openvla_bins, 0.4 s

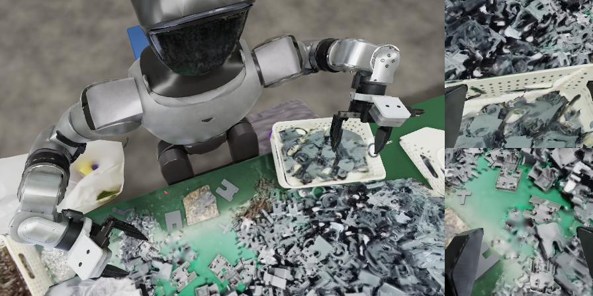R -168 203 471, 70 50 51, -47 86 -19, 64. L 275 1 513, -7 94 34, -100 -6 -2, 81. Camera 668, 0 -27 -96

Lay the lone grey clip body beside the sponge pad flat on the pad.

157 111 149 131 104 76 199 128 128 128 128 128 128 255
